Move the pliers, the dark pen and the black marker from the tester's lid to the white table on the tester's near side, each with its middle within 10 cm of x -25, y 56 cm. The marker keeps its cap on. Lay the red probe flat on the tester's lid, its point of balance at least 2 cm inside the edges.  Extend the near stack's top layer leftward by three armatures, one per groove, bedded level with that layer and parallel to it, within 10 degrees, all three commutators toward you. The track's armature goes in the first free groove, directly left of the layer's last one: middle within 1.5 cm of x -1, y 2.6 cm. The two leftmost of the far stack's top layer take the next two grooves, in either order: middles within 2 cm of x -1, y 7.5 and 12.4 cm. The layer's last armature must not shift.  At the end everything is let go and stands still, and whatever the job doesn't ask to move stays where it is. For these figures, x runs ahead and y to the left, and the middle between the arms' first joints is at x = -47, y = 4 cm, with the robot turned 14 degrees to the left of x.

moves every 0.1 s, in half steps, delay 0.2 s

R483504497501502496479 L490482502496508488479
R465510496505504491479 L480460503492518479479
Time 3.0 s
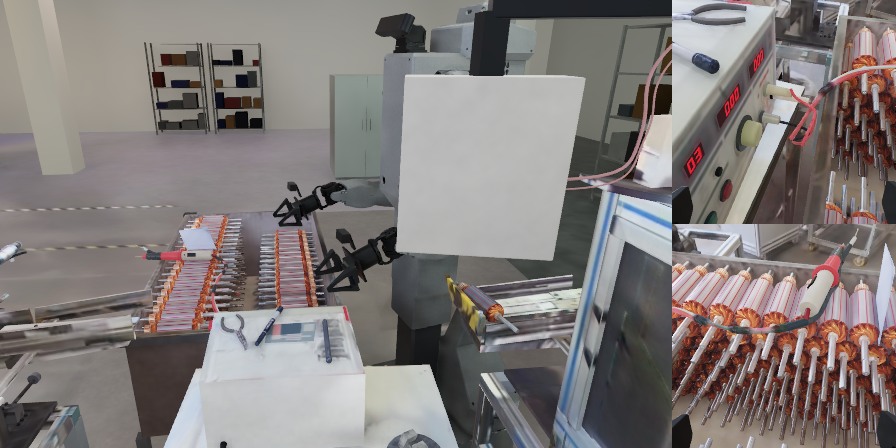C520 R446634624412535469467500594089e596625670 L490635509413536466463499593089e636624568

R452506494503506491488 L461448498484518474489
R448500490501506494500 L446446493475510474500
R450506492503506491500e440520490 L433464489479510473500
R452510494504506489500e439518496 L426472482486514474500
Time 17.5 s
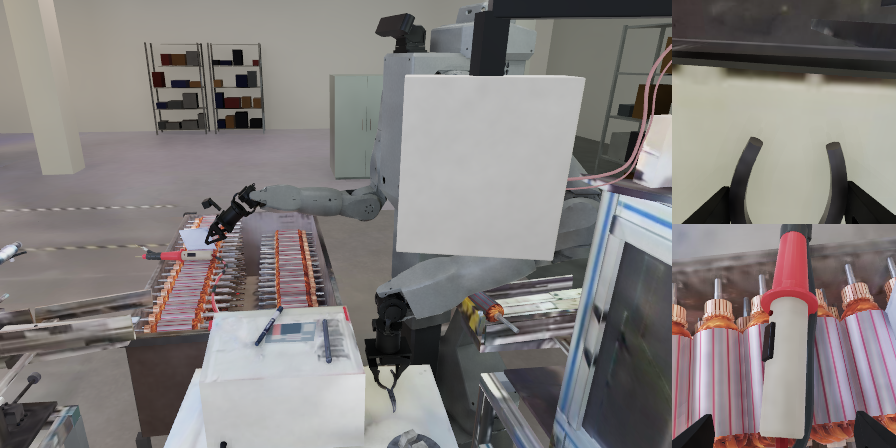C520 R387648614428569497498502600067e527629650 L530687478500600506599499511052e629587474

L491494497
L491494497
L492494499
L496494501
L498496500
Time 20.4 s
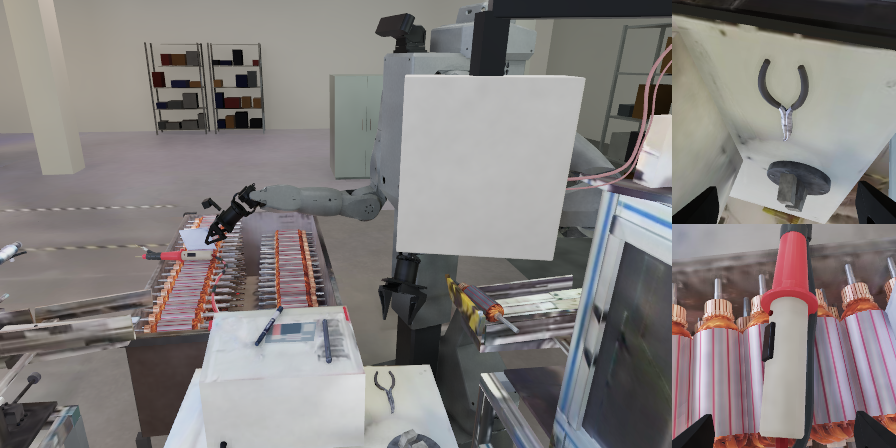C520 R387648614428569497498502600067e527629650 L530650492472580447594534502064e637576471

L407426467494506513500e472540513
L404428461494506515500e474544516
L425452478500506510500
L443472487503506504500
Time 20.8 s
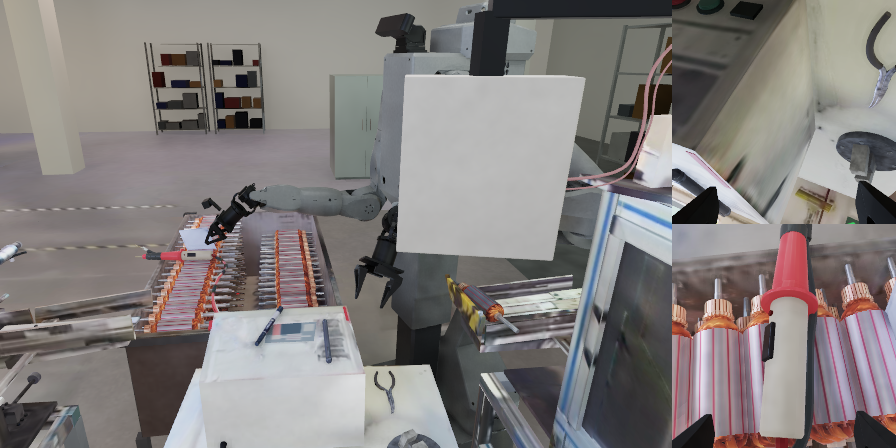C520 R387648614428569497498502600067e527629650 L513635487463576446591542496064e632583472

L439462476501504506500
L434458470501504508500
L435460472501506508500
L435468474501506506500
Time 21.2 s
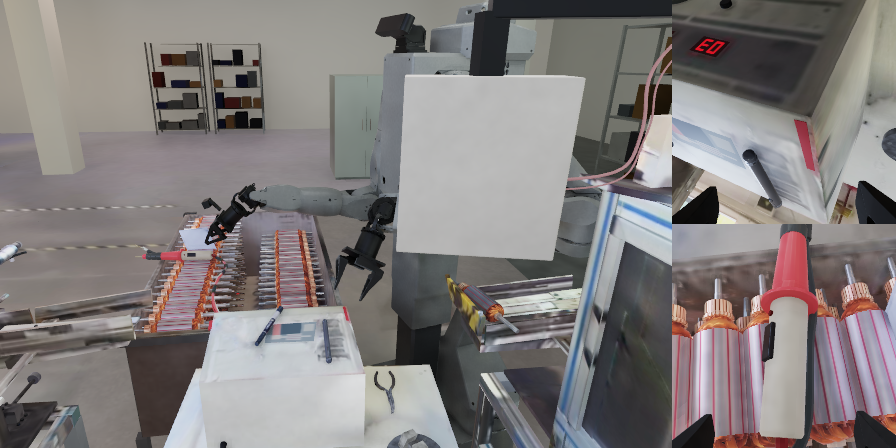C520 R387648614428569497498502600067e527629650 L503630484460576449590543493064e626587473

L433468475503508506500
L429470473505508503500
L431476473504508501500
L426484470506508501500
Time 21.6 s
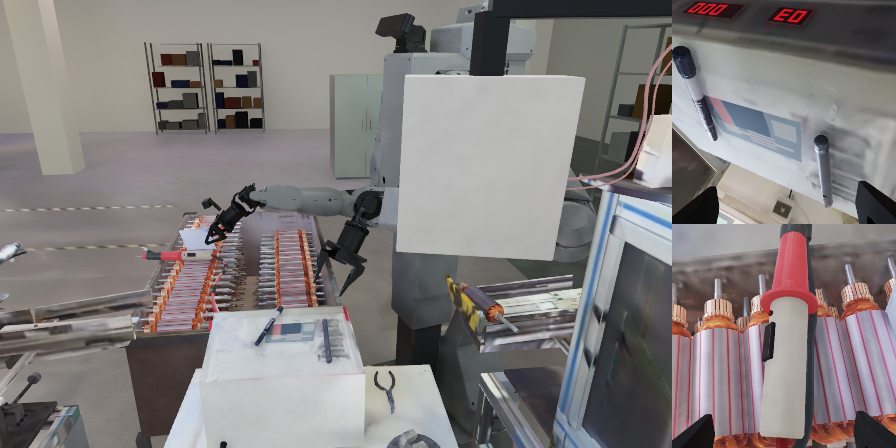C520 R387648614428569497498502600067e527629650 L491625479456577453589544489064e618590472

L427494474510510496500
L433504475511512494500
L441504477509510494500
L454506481508508497500
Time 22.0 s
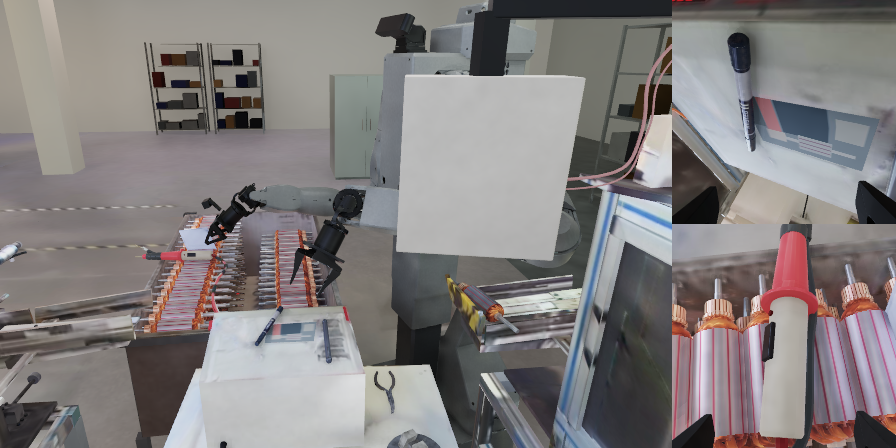C520 R387648614428569497498502600067e527629650 L478624474456581461590542485064e608593472

L472504492506504499500
L479504493504502499500
L479508493505504495500
L477508494505504495500
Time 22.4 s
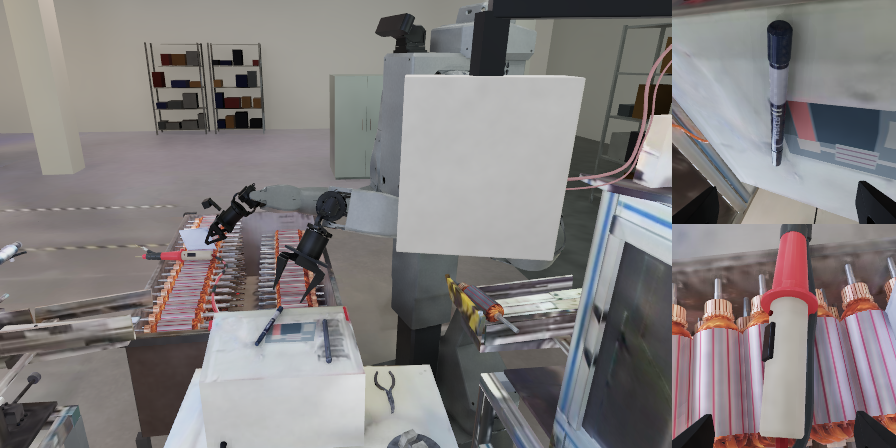C520 R387648614428569497498502600067e527629650 L472625471456583466590540483064e602595473

L479500493
L483502495504502499500
L485504496
L485506494504504497500
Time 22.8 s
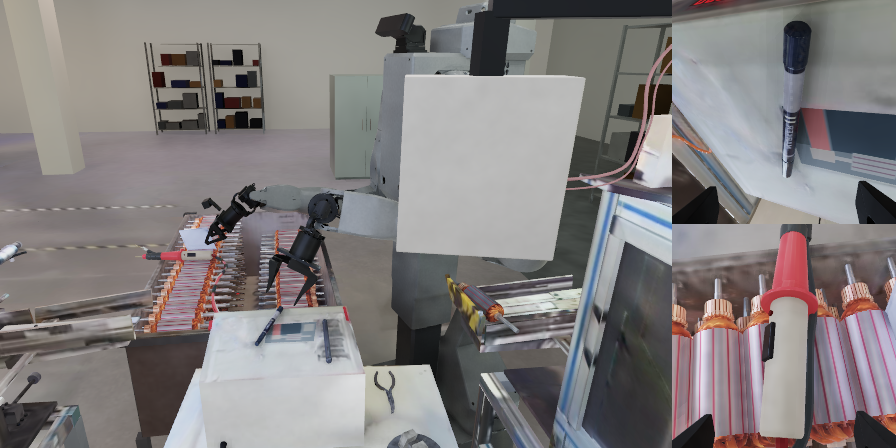C520 R387648614428569497498502600067e527629650 L468625469457585469590539482064e598595473

L485506496
L489502498
L494500501
L498502502
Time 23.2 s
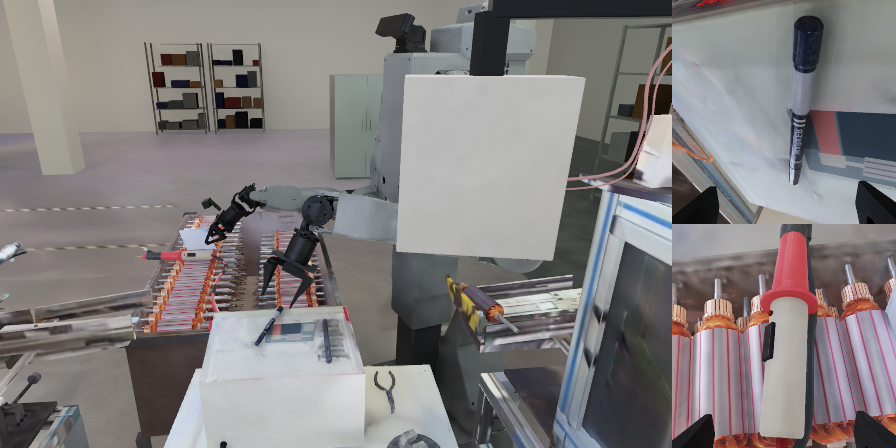C520 R387648614428569497498502600067e527629650 L466626468458586471591538481064e596596473

hold
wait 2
L490522502508504488464
L484538503515506479464
L480536499515506481478
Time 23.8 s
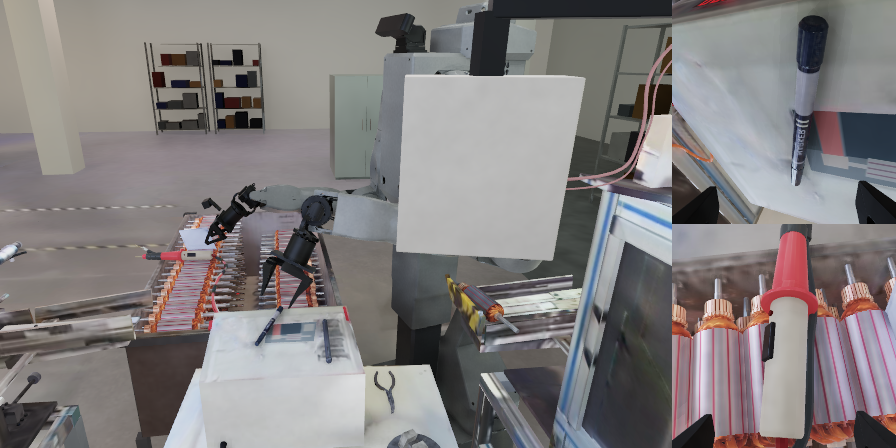C520 R387648614428569497498502600067e527629650 L466628469460588473591536480051e594596474

L484524499510504486500
L493522497508502488500
L496518501507500491500
L498516500505500491500
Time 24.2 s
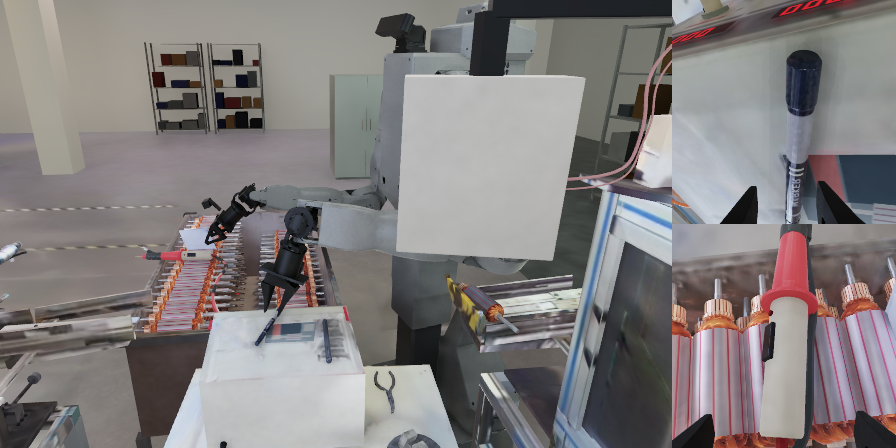C520 R387648614428569497498502600067e527629650 L463635469470594482594526480028e587598475

L498516502503502491500
L496514501505502493500
L498512498505500493500e487490492
L500512498503500493500e488488490
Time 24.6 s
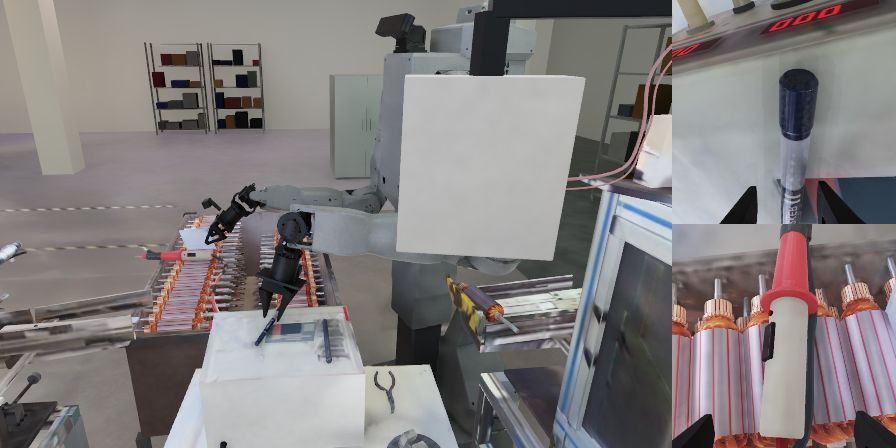C520 R387648614428569497498502600067e527629650 L463639469476596485596521480028e584598476

L499504496
L501502492
L503500493
L503502495
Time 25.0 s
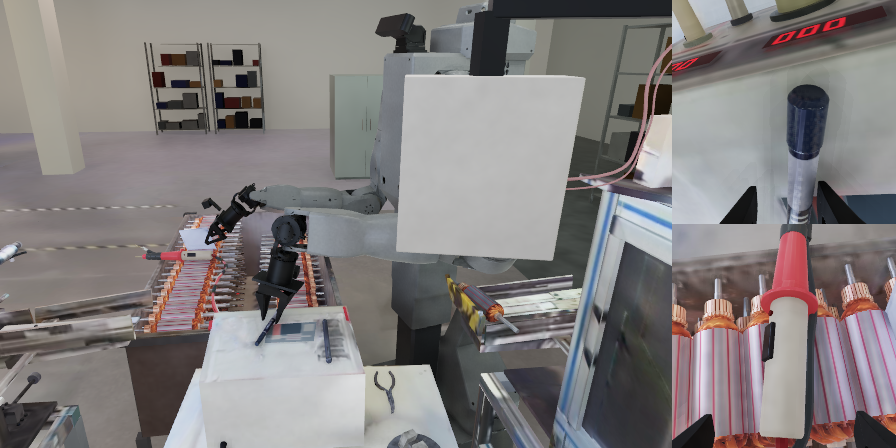C520 R387648614428569497498502600067e527629650 L462640470478597487596519480028e582597475

L503502495
L503502495
L503502495
L503502495
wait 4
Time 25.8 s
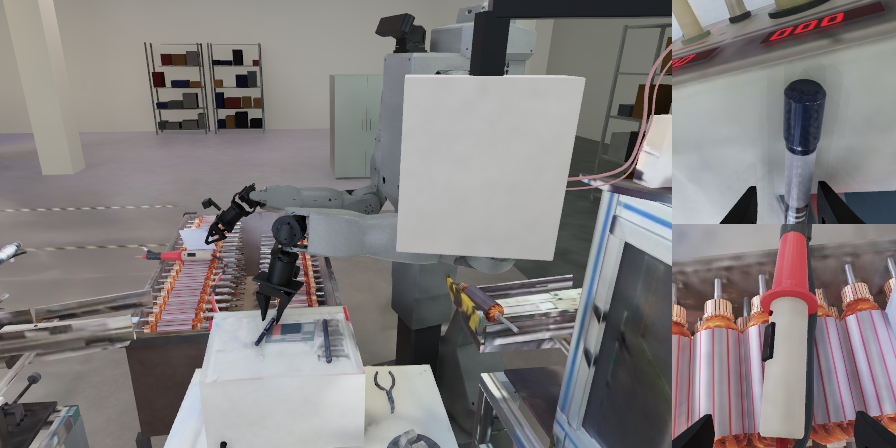C520 R387648614428569497498502600067e527629650 L462640469478597487596519480028e583597475

L500500500500500500472
L500500500500500500472
L500498502500500500486
L498498502500500500490
L498500502500500500490
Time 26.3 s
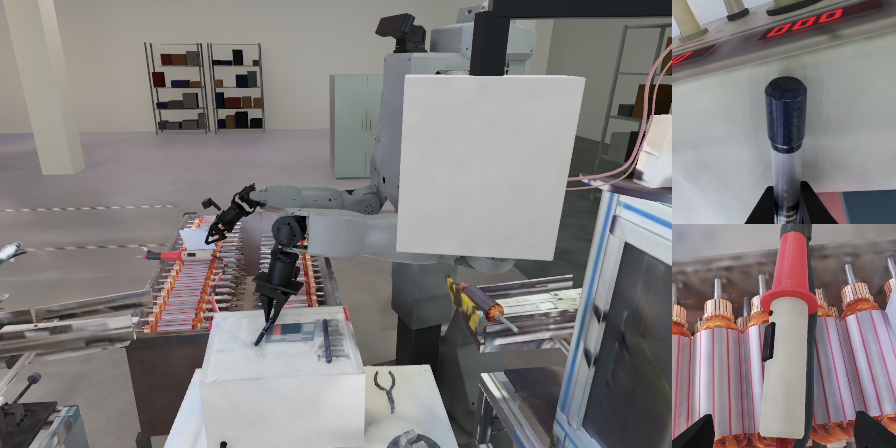C520 R387648614428569497498502600067e527629650 L463640469478597487596519480012e584597475

L500498502500500500490
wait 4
L512462522500494512490
L521422543500488524490
L543434550500490522490
L556468541498492514490
L569500537499494504490
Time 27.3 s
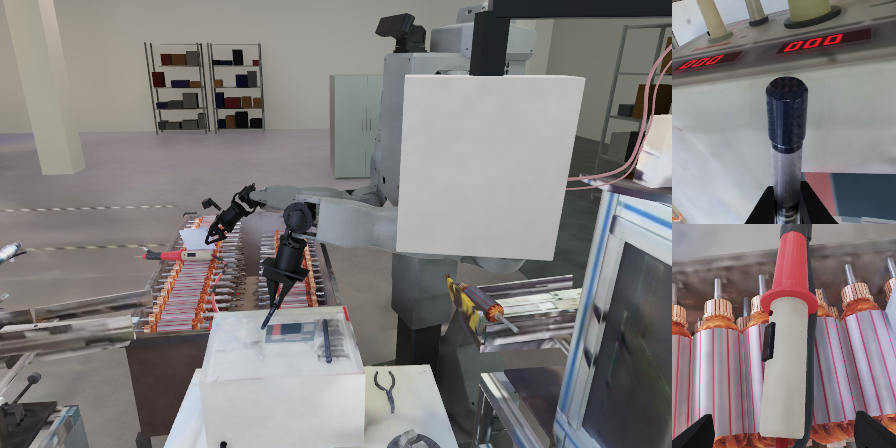C520 R387648614428569497498502600067e527629650 L466628475468593485594531486012e590596474

L574512540498496500490e569478487
L569510535498496500490e564474485
L566504532498496502490
L566504530498496500490
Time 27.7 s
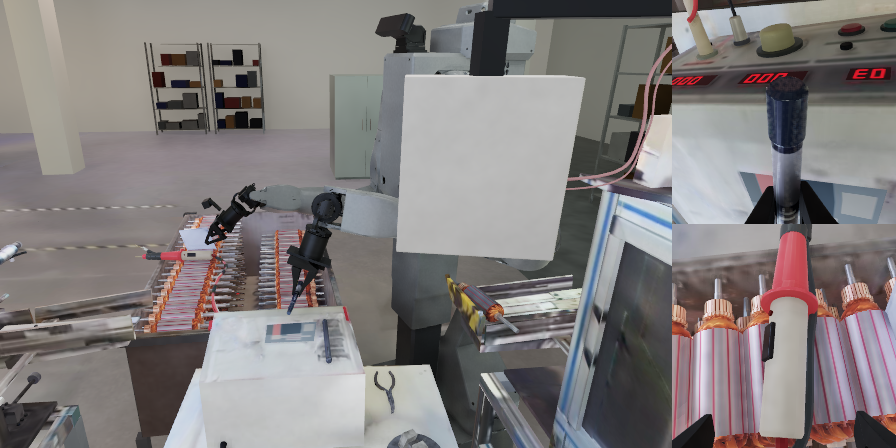C520 R387648614428569497498502600067e527629650 L480630483467593482594531490012e603593472

L570510533498496498490
L570512533498496498490
L572512533497496496490
L570510529497496496490
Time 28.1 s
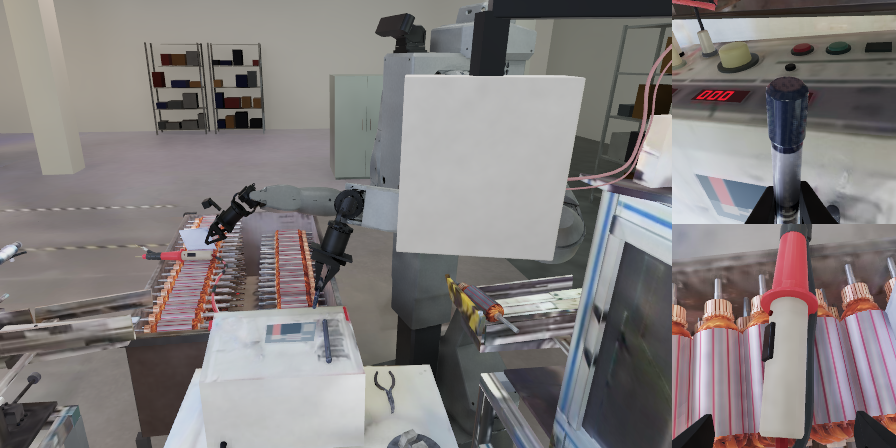C520 R387648614428569497498502600067e527629650 L492631489468593480595531494012e613588470

L570510529497496494490
L571516523497496492490
L570522517496496488490
L567534503496494487490
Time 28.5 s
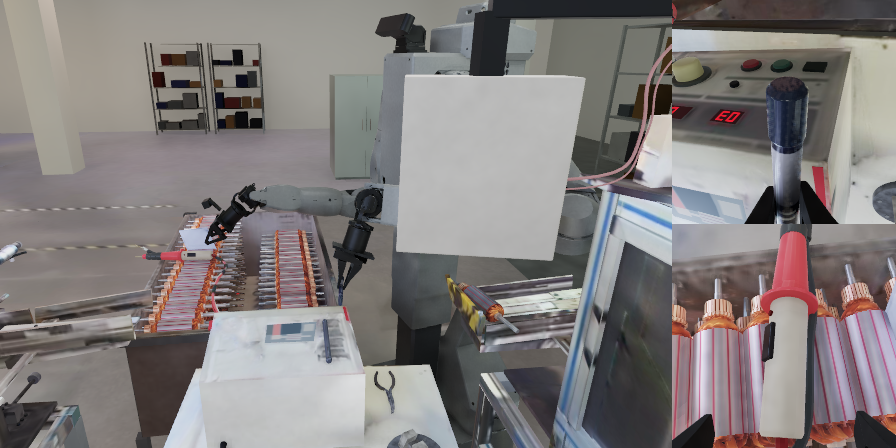C520 R387648614428569497498502600067e527629650 L506632494472593477596528497012e622583468

L562542494497494484490
L557552487499494482490
L552554483501494482490
L549556476501494482490e511482494
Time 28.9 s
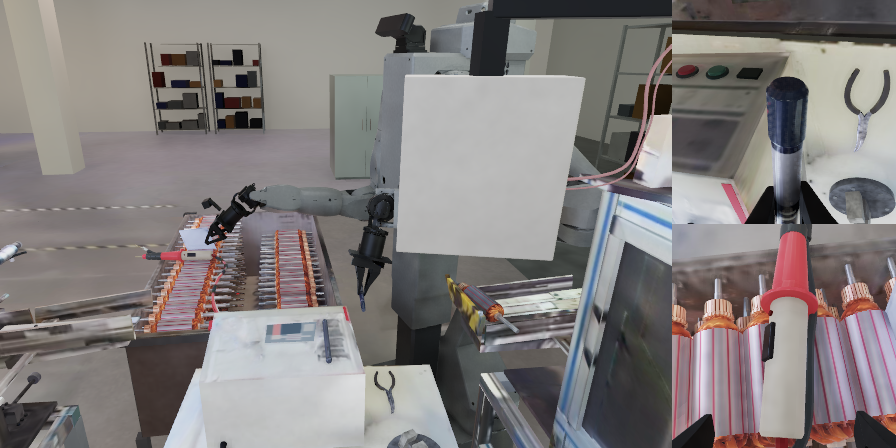C520 R387648614428569497498502600067e527629650 L517639494482595474598519500012e627578467

L546556474501494482490e507482493
L541556469501494484490
L537556467501494484490
L537558469501494484490
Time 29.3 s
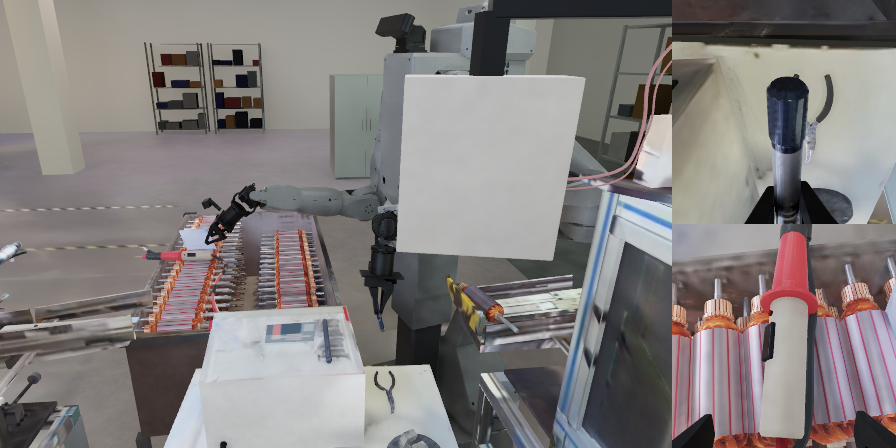C520 R387648614428569497498502600067e527629650 L527651490496597475600505505012e629576467

L536558472503494483490
L535560476505494483490
L535562476505494483490
L530562475506494485490
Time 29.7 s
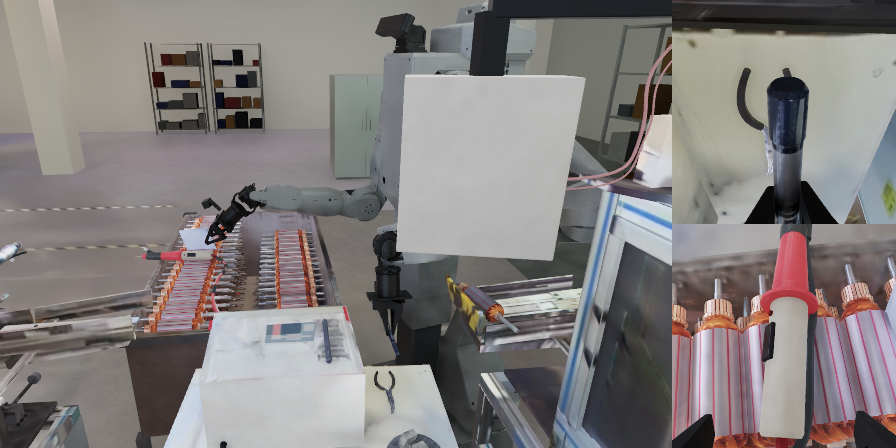C520 R387648614428569497498502600067e527629650 L534662483508597476599493509012e630577468

L526560473506494487490
L512534484503496493490
L506532485503496495490e492506499
L504536487506498497490e490508502
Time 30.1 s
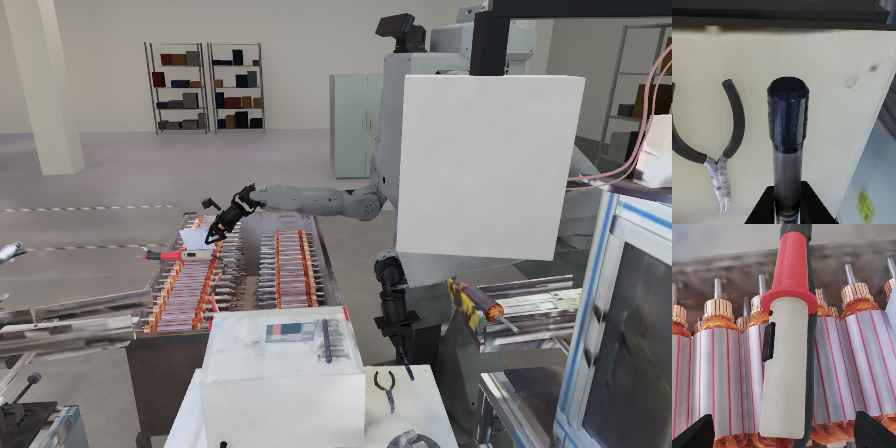C520 R387648614428569497498502600067e527629650 L541673478520596479598483513012e629581470

L503538479504498497490
L497520482
L497518492
L493518495504500501490
